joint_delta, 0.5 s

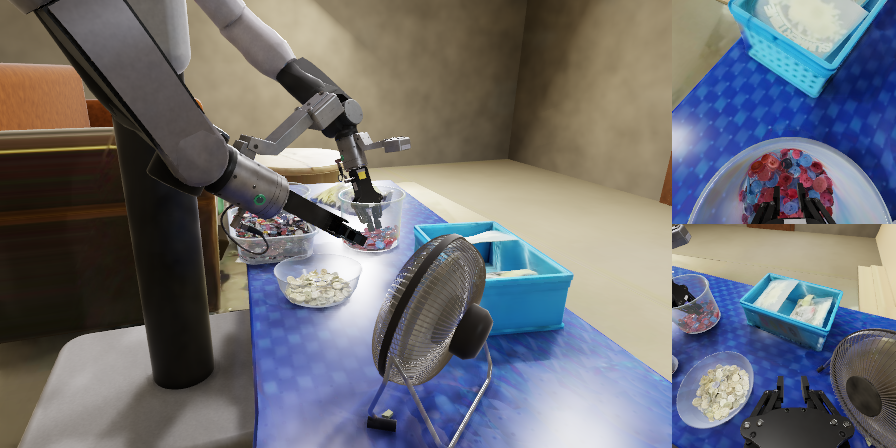R joints -46 59 -19 -92 44 -26 -4, 259 -341 173, 79 24 -56, 28 -96 -2, 22. L joints -42 9 87 -38 -38 23 -19, 445 24 48, 19 -35 -92, -87 -50 0, 22. Camera 60 -903 396, 28 90 -33, 95 -30 0

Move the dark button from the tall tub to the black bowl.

R500500500500500500500499 L500409497612506476522501
